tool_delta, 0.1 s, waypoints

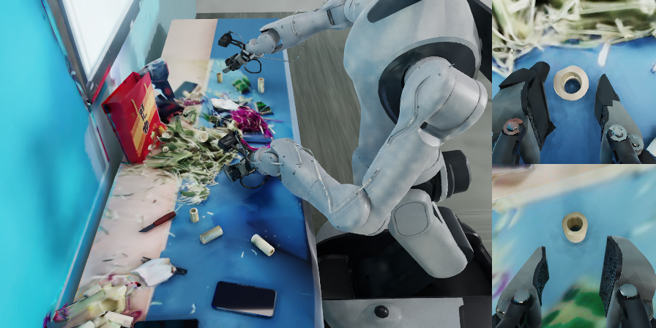R -90 870 1575, -72 64 25, 33 0 94, 41. L -53 911 979, -59 64 49, 63 0 77, 31. Camera 942, -1 67 74, 100 1 0

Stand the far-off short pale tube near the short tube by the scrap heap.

R500500507500500500500 L505499495500499500499
